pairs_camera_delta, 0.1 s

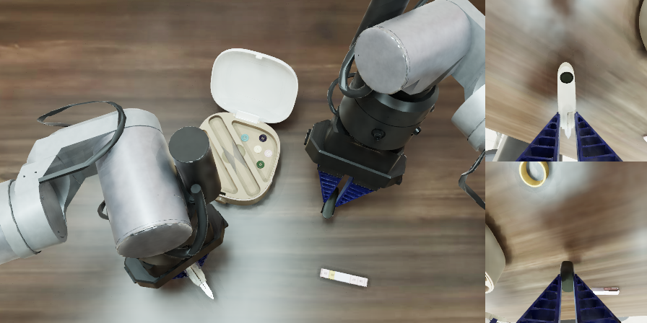R 121 48 844, -19 52 83, 94 35 -1, 15. L -66 135 810, 7 39 92, 81 -56 18, 17. Camera 866, 1 -28 -96

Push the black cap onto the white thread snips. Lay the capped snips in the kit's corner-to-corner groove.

R: position x=-2 y=+5 z=-8 rotation rx=-0.1 ry=+2.1 rz=+8.8 grip=-15 | L: position x=+3 y=-11 z=-1 rotation rx=+0.2 ry=-2.2 rz=-7.1 grip=-17
